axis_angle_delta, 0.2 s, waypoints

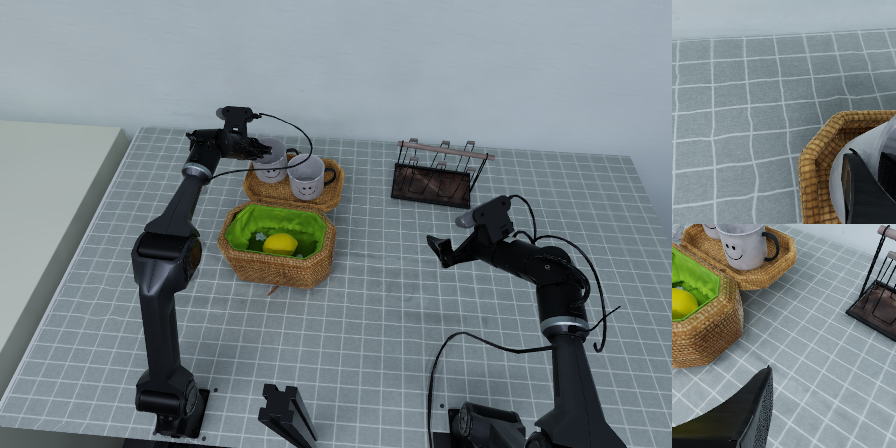R 321 -223 271, 67 46 -58, 56 -83 0, 99. L 598 243 167, 64 -15 -75, -13 -99 9, 12. Camera -96 -22 911, 54 4 -84, 8 -100 1

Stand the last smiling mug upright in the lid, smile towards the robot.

right rotation: 0.00 0.99 -0.13 0.1; gripper: 10.0
left position: 0.0 0.0 -1.1; rotation: 0.88 -0.46 -0.14 0.3; gripper: 0.0
